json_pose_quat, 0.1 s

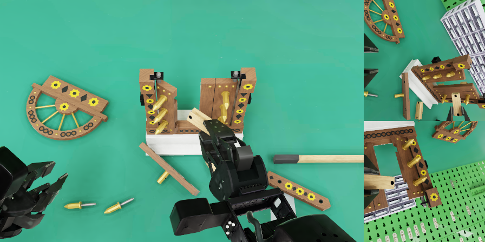R 498 10 181, 91 39 -14, 26 -26 93, 21. L 412 266 184, 71 -41 -58, -62 -76 -22, 23. Camera 140 55 832, 50 0 -86, 1 -100 0
{"right": {"position": [0.498, 0.010, 0.181], "rotation": [0.262, 0.520, 0.549, 0.600], "gripper": 0.021}, "left": {"position": [0.412, 0.266, 0.184], "rotation": [0.060, 0.818, -0.345, 0.457], "gripper": 0.023}}

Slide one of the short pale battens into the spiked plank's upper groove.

{"right": {"position": [0.503, 0.012, 0.181], "rotation": [0.319, 0.468, 0.571, 0.594], "gripper": 0.000}, "left": {"gripper": 0.024}}
